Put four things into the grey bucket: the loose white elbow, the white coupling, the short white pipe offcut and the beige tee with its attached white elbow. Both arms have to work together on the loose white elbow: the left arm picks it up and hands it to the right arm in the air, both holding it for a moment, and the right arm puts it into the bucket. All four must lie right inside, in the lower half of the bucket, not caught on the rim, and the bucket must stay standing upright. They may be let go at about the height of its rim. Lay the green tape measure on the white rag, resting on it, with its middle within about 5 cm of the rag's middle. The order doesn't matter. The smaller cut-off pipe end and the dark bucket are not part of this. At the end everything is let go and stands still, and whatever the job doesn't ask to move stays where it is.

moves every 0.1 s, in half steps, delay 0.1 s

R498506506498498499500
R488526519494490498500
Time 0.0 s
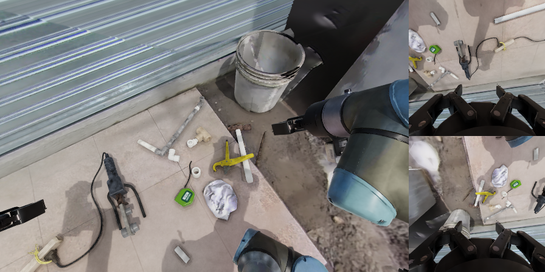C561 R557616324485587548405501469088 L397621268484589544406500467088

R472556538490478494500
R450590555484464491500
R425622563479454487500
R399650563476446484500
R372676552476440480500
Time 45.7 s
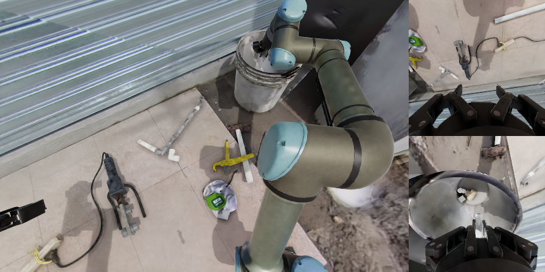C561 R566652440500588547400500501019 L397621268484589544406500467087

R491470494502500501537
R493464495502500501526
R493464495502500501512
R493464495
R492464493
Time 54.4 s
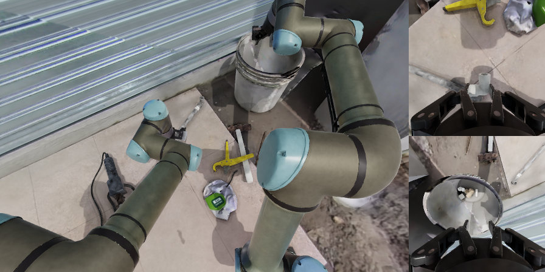C561 R561635436500588548400500501056 L465707345506600502488503401052

L552378462510452433490
L551356453508454426490
L547348446505460427490
L537354439504470435490
L527378444501478449490
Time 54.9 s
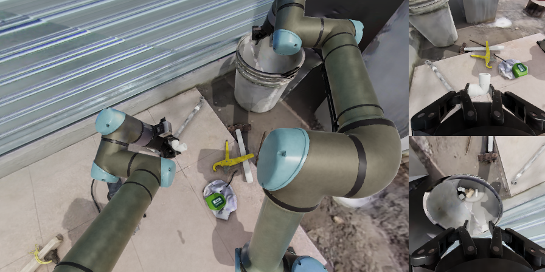C561 R561635436500588548400500501056 L476678336553583519525506403052

L514420460501488466490
L506466481500494485490
L502494494
hold
hold
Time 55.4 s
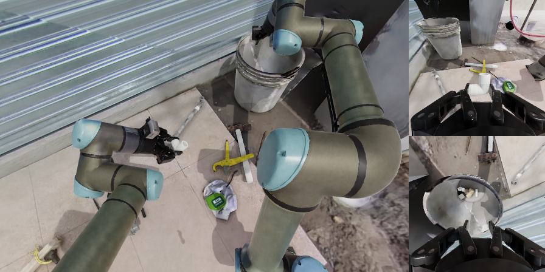C561 R561635436500588548400500501056 L478664330567571524533500406052

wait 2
R484506487497496501500
R443522449488488508500
R385542394477474521500
R334558333466464532500
R300564278458458541500
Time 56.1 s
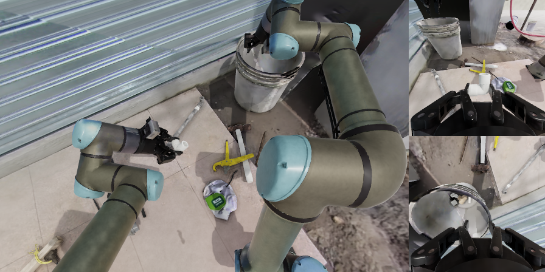C561 R548640424488591539401491491056 L478664330567571524533500406052

R365540343472472528500
R365534321470472531500
R350534281466470538500
R370526308470474533500
R385516312471480534500
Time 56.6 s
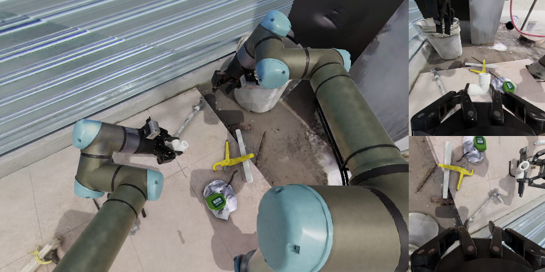C561 R512650377456590506413459473056 L478664330567571524534500406052

R390512301469482535500
R367514249461478543500
R406504310470486533500
R444502381481492520500
R478500448492498510500
